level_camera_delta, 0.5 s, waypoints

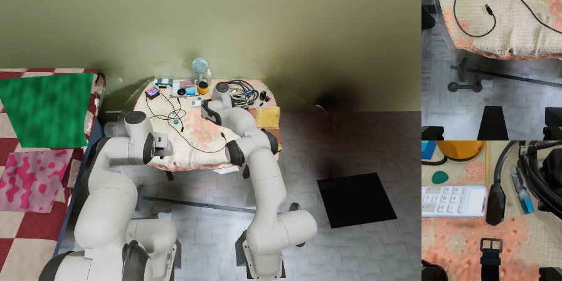R 55 1158 953, -8 95 31, 98 3 18, 78. L -242 906 459, -1 100 -2, 100 1 5, 78. Camera 1216, 2 86 52, 100 -2 0

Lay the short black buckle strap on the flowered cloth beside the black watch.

R509444463500500500500
